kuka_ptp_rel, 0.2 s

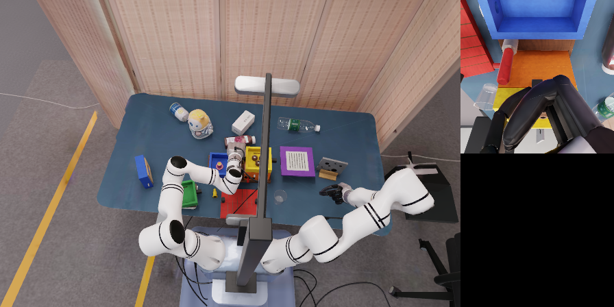R joints 42 -34 -2 -118 -18 17 23, 291 -349 158, 33 82 -46, 57 -57 -60, 28, tips -17 92 122, -33 116 147, -32 73 91, -46 74 76, -62 80 65. L joints -77 -103 -38 -86 -13 75 75, 458 -7 120, -1 -51 -86, 100 -1 0, 13, tips 15 93 112, 41 109 144, 35 74 84, 48 75 70, 64 78 60. Camera -183 38 1301, 49 1 -87, 4 -100 1

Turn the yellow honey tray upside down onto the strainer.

R: GRIP(35.3)
L: PTP_REL {A1 0.19, A2 0.23, A3 -0.08, A4 -0.31, A5 -0.04, A6 0.09, A7 0.05}
L: GRIP(0.0)
